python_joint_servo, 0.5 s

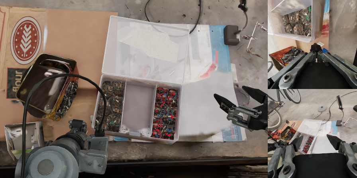R joints -65 20 6 108 79 -17 2, 503 -262 225, 70 41 -59, 32 -91 -26, 83. L joints 56 -73 6 -91 68 27 55, 471 72 12, 48 -12 -87, -87 9 -49, 0. Camera 292 2 849, 33 -8 -94, -1 -100 8
right.servo_j([-1.139, 0.348, 0.098, 1.890, 1.376, -0.299, 0.033])
right.gripper.move(0.083)
left.servo_j([0.973, -1.267, 0.109, -1.586, 1.181, 0.464, 0.958])
left.gripper.move(0.000)

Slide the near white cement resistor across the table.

right.gripper.move(0.082)
left.servo_j([1.005, -1.275, 0.089, -1.619, 1.209, 0.465, 0.991])
